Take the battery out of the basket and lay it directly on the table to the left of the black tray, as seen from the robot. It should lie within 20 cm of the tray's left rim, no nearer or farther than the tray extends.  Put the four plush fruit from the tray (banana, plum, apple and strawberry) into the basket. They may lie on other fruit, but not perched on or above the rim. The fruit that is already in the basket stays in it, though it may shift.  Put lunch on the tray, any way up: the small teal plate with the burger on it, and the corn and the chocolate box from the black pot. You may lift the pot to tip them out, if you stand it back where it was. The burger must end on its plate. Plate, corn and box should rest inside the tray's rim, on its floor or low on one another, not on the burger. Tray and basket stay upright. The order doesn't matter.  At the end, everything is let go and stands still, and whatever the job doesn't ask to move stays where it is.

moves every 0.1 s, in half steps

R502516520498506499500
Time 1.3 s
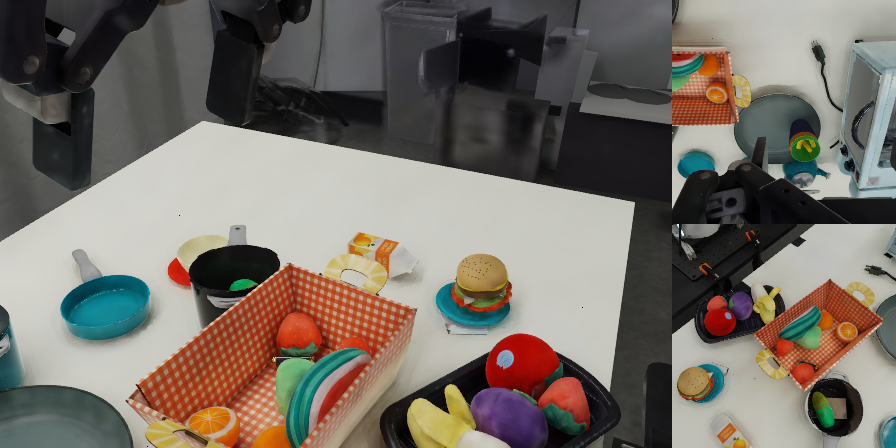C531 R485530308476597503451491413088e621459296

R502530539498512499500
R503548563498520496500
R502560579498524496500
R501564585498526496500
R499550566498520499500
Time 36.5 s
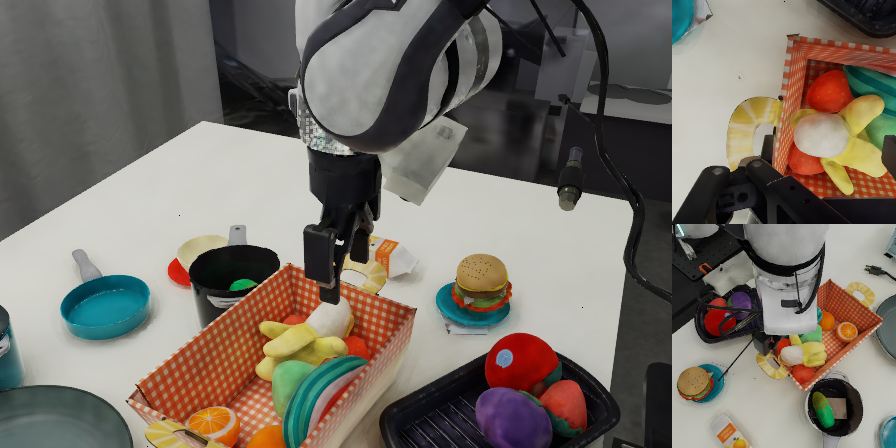C531 R507607393502600502457502410079e579469333

R615480464496558502510
R611484466498558503508
R610484468497556505500
R608486467497556505500
R608486467498558506500
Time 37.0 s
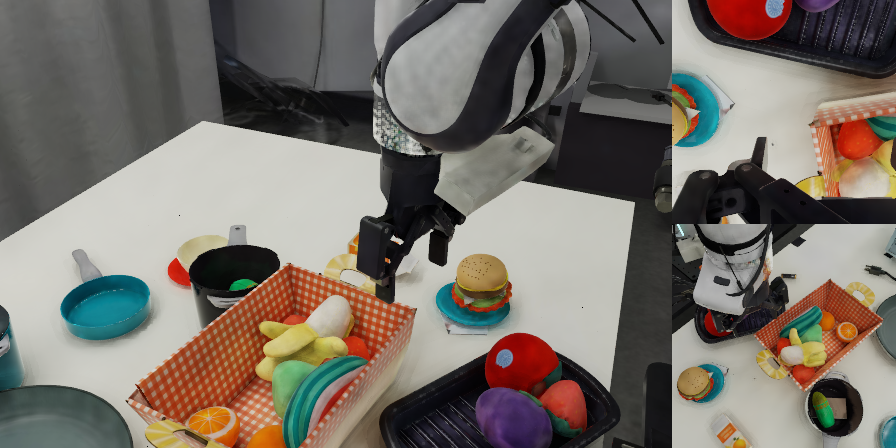C531 R526607391502600501429502430088e587464327

R608486467498558506500
R607488466498558506500
R604490466498556506500
R596490468500552504500
R575490471500542504500
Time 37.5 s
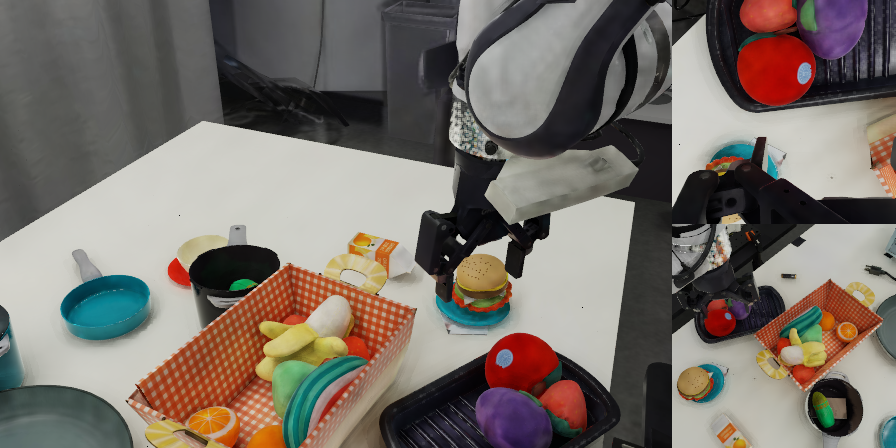C531 R543607389502600500410502457088e595461322

R564494474500536504500
R555496476500530504500
R552498478500526504500
R548498480500522504500
R539498482499518502500
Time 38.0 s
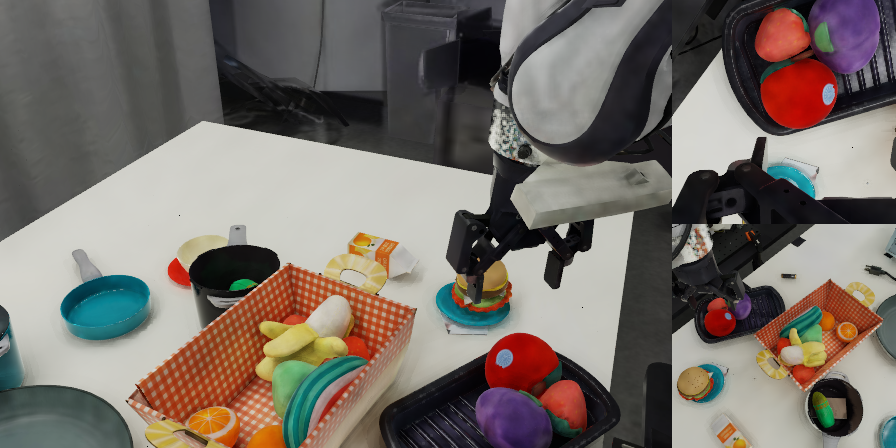C531 R551607387501600500404501473088e599460320

R531502484499516502500
R526504485499512502500
R523510486501510503500
R522512488501510503500
R520512487499508502500
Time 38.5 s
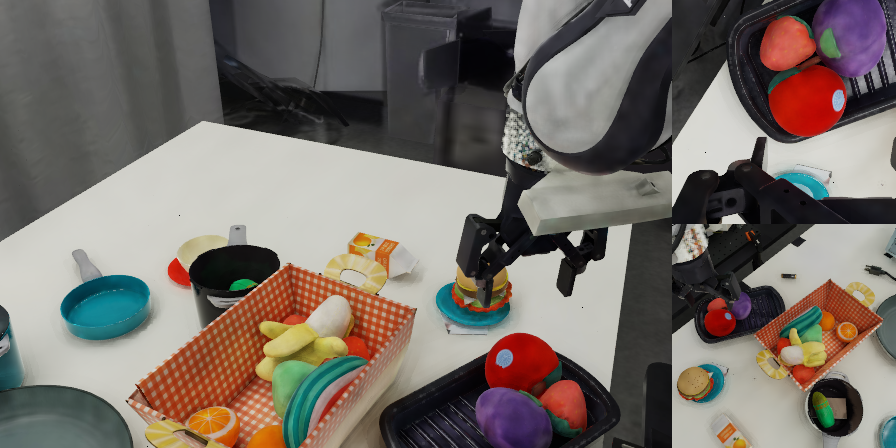C531 R553609386501600500402501479088e599460320

R518508490499506502500
R515506491
R513504491
R513504491
R511504493
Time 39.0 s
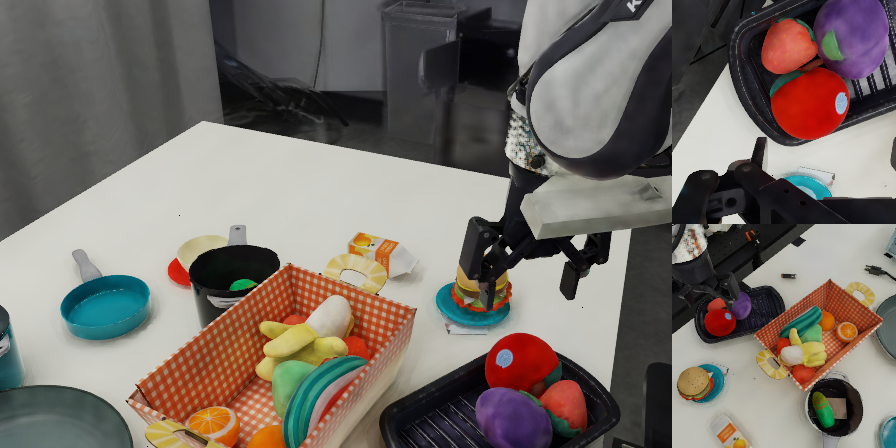C531 R554609386501600500402501480088e599460320

R511504493
R510502492
R506500494
R502498494
R498496496
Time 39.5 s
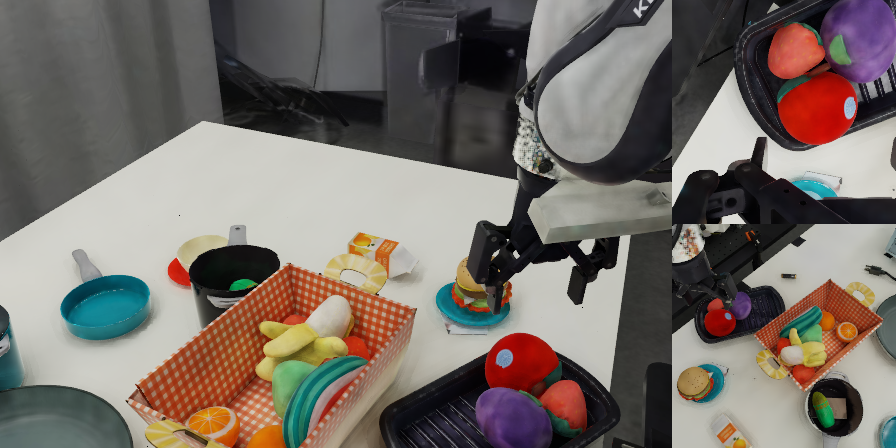C531 R556610385501600500402501482088e600460320

R495496497
R495496497
R497496498
R499496497
hold
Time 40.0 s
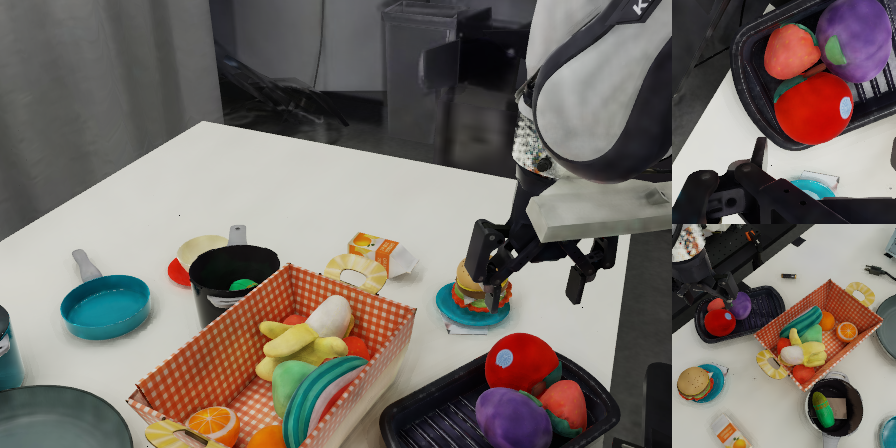C531 R555610385500600500402500482088e600460319

hold
hold
hold
hold
hold
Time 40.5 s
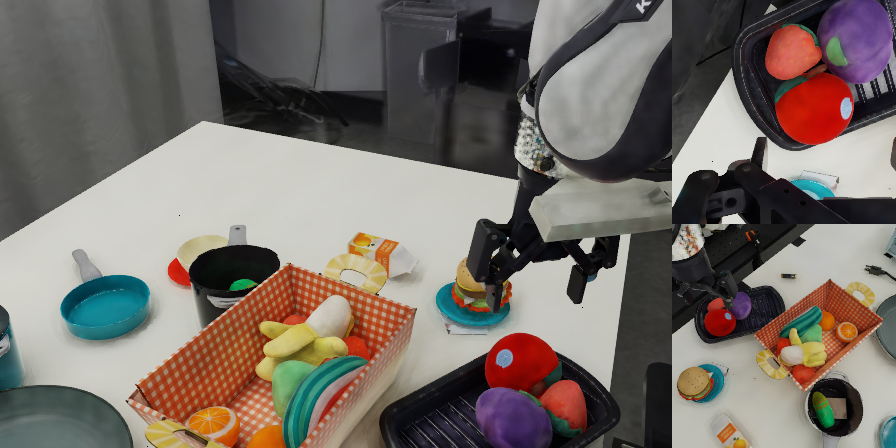C531 R555609385500600500402500481088e600460320

hold
R499522502
R499542502
R498566503
R497584505
R498592506
R497592508
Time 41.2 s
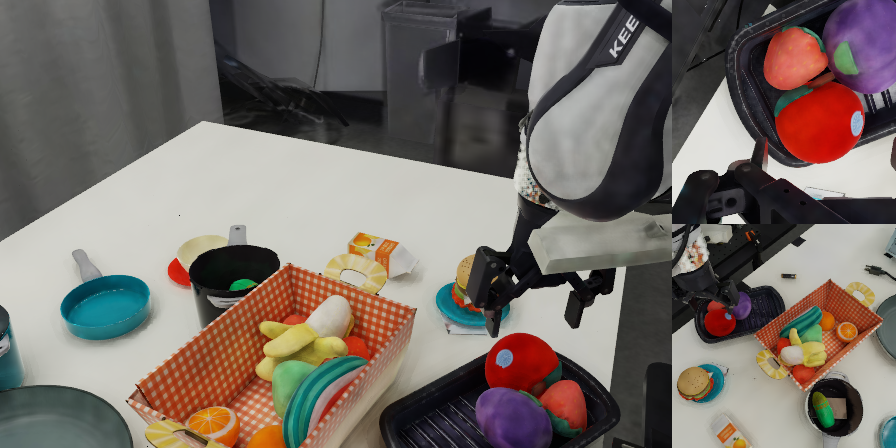C531 R556619384499600500402499482088e594462326

R495572508
R489562510
R484554511
R483548513
R485540512
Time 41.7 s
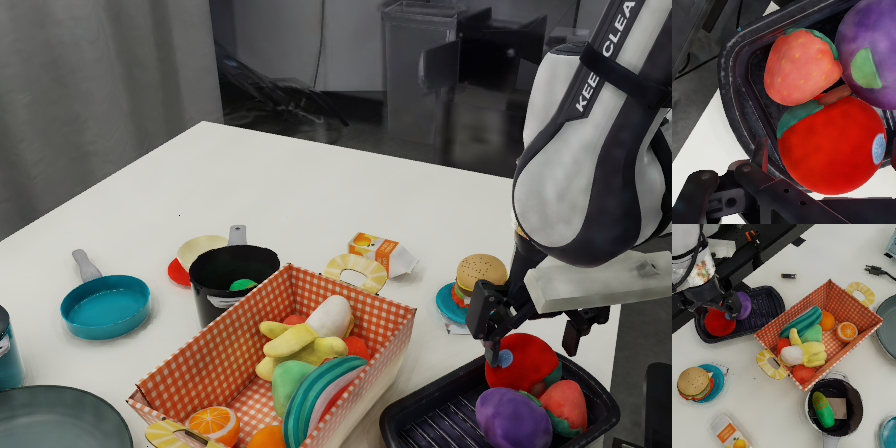C531 R557627383500600500402500481088e587466333

R488536511
R488534511
R490534512
R488534511
R488532511
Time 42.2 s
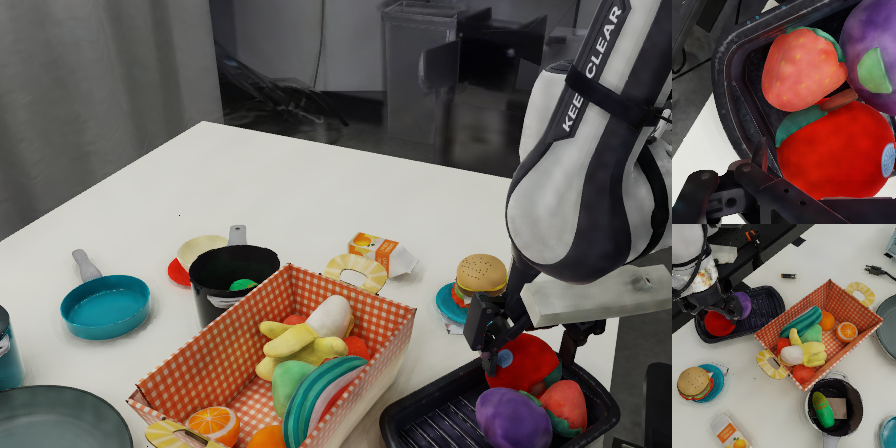C531 R557631384501600500402501481088e584468336

R488526511
R488520511
R489516510
R489514510
R490512508499500502460
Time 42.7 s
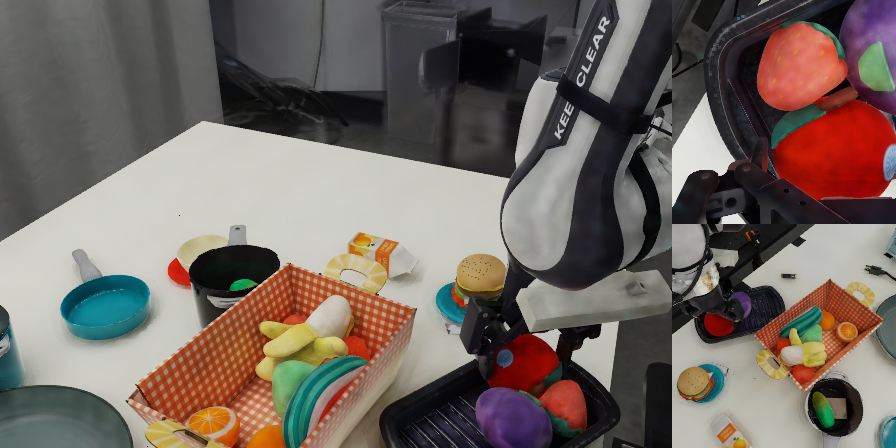C531 R556633384500600500402500481087e583470338

R494508506500500500460
R496502502500500500460
R497496501500500500460
R501496498500500500460
R501496498500500500460
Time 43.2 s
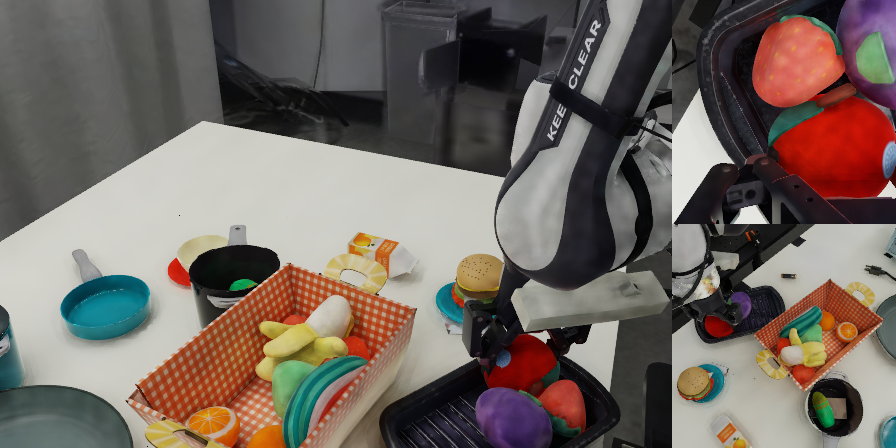C531 R555633385500600500402500481071e583470339

R502496497500500500460
R502496497
R502496497
R502496497
R502496497
R502496497
R502496497
R502496497
R502496497
R502496497
R502496497
R502496497
R502496497
R502498497
R501498498
hold
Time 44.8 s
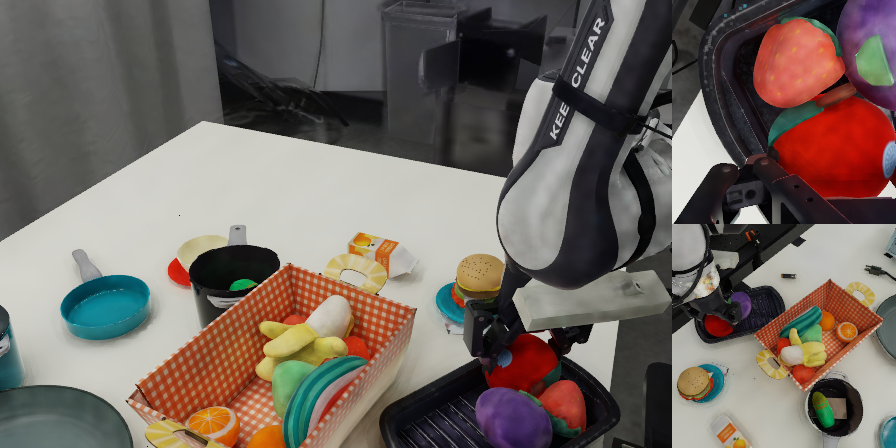C531 R555633385500600500402500481071e584469338

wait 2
R500476500
R500450500
R497406498498498499490
R495370497498494499490
R475348491500492500490
R459340486500490500490
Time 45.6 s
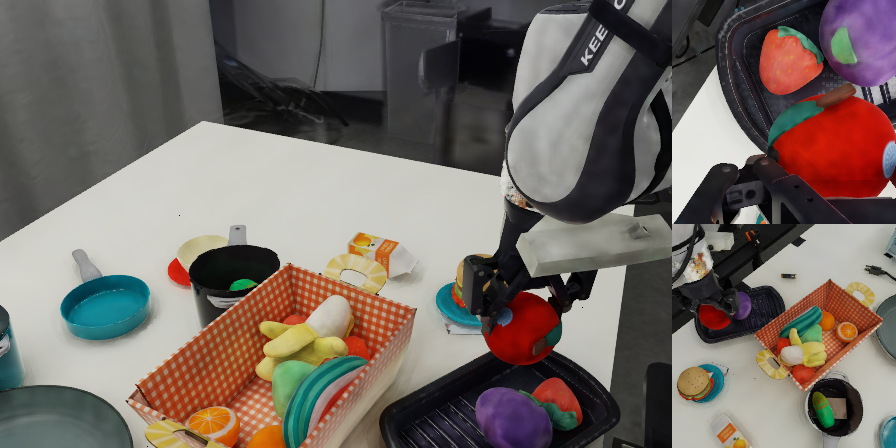C531 R553616386499600499403499477071e593463327

R440368479501490498490
R429400477501492498490
R419428482502492497490
R437460491500496496490
R429478496499496494490
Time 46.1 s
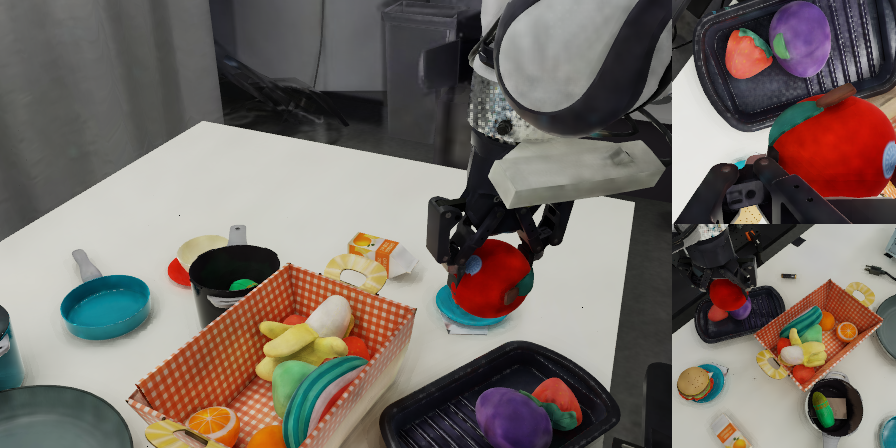C531 R541599381498600500405498470071e602459314

R423488499499496494490
R408492496499494494490
R420498499499496494490
R413504499499496494490
R408508499499496494490
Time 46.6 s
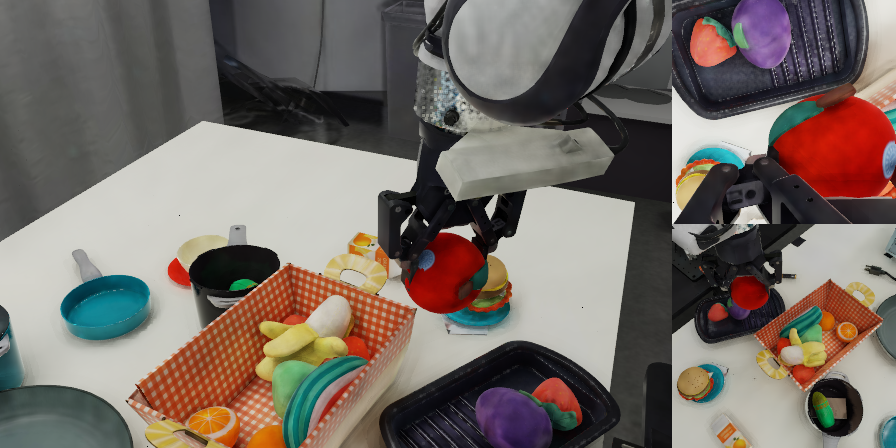C531 R528596379497600501407498464071e599459315

R397510499499496494490
R413510499499498494490
R408512499497498493490
R406512500497496493490
R395510498499496494490
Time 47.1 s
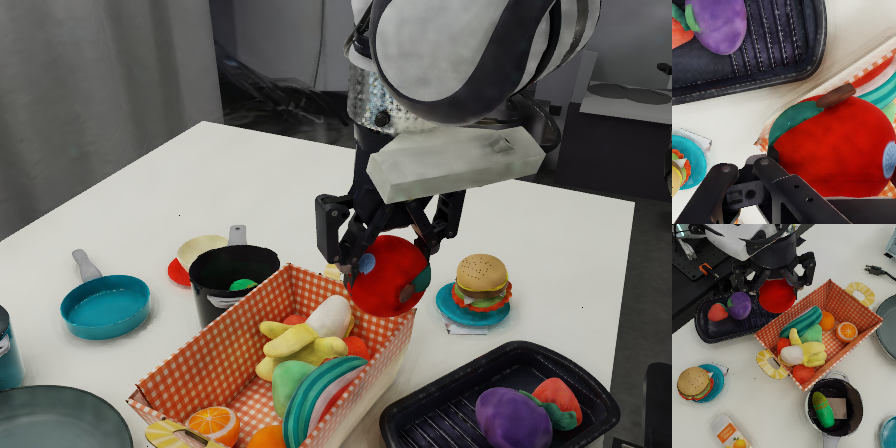C531 R514596377497600500409498460071e592461319

R413512499499498494490
R409518497500496493490
R407522498500496493490
R397524499500494493490
R413524499500496493490
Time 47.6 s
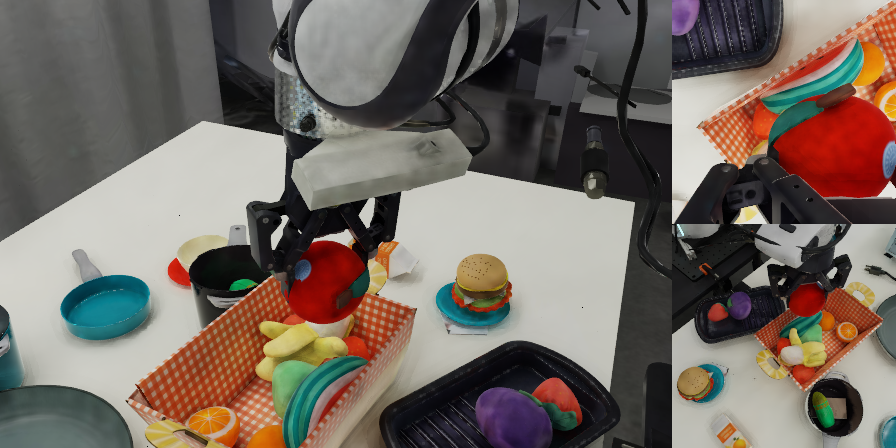C531 R499596374497600500411498455071e584464322

R415538501500496493490
R416552502502496494490
R409564502502496494490
R423556501502498494490
R434572503500496496490
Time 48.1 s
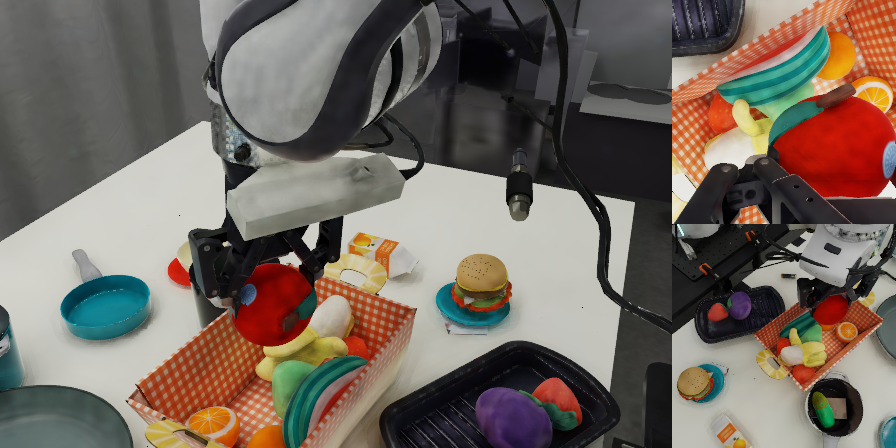C531 R487602372499600499413498451071e574469327

R445586508502496497490
R451596510502494497490
R456588510
R464582508
R469570509
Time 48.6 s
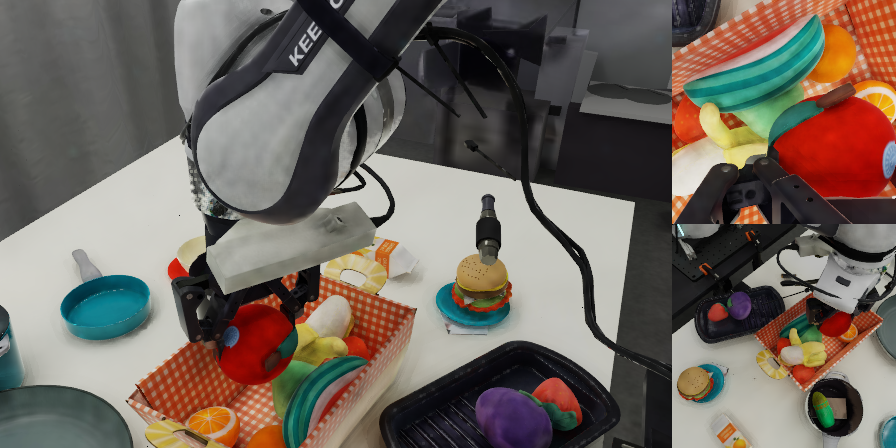C531 R483614372500600498415499448071e566476331

R473562509
R477556509
R477548509
R480544509
R480540509
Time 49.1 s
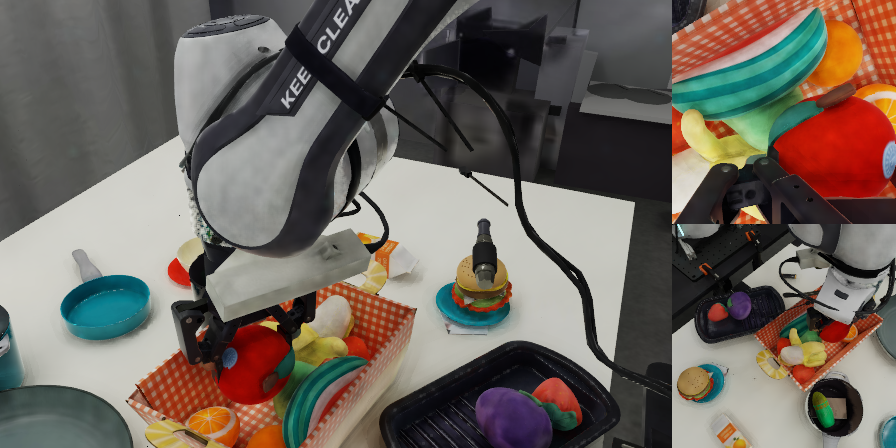C531 R482620372500600498415499448071e563479333

R482540510
R482540510
R483540508
R485536509506500499517
R485530509506500499517
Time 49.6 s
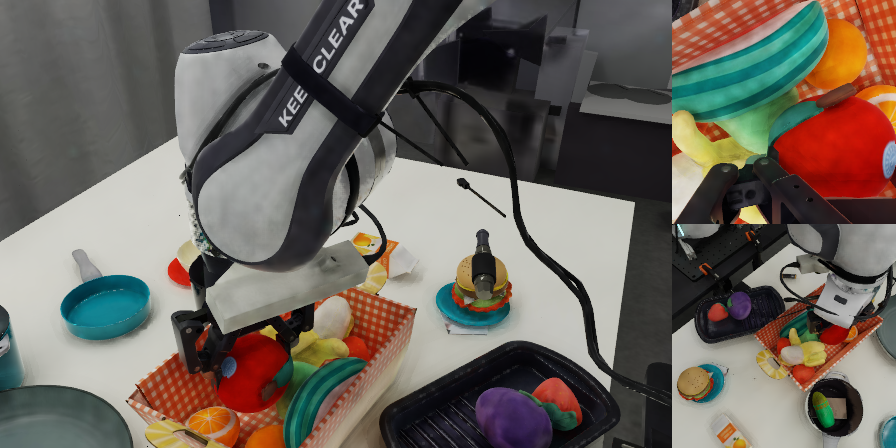C531 R481623372500600498415499447074e561481334

R485526509506500499517
R486524510504502500511
R486522510
R487522509
R491516506
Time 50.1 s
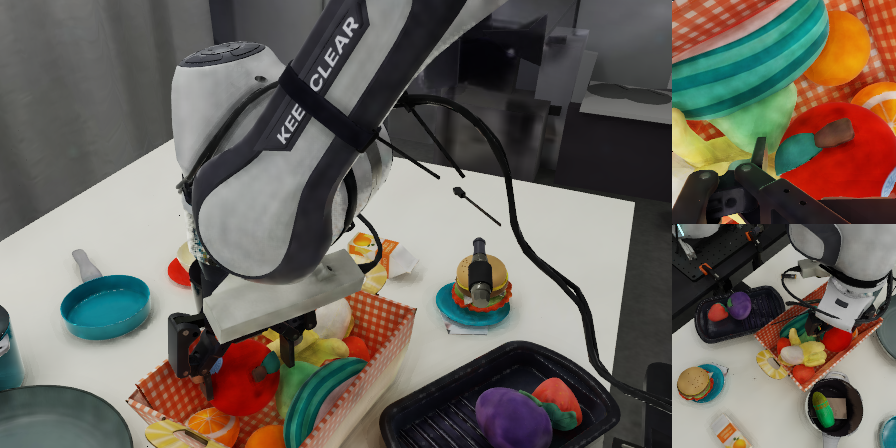C531 R480626373500600499415500447088e560482335

R493508503
R496502502
hold
hold
R503498499
R503498499
R504498498
R504498498
R504498498
R504498498
R504498498
R504498498
R504498498
R504498498
R504498498
R504498498
R504498498
R504498498
R503498499
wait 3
R502474501
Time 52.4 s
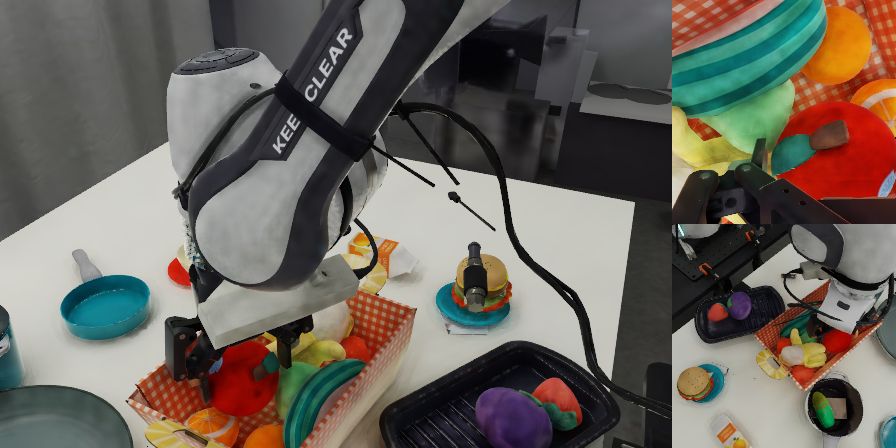C531 R479626373500600500415500448088e560483335

R502448501500498500500
R530416498498488499500
R559392492499480497500
R590406485498474496500
R606426482498474496500
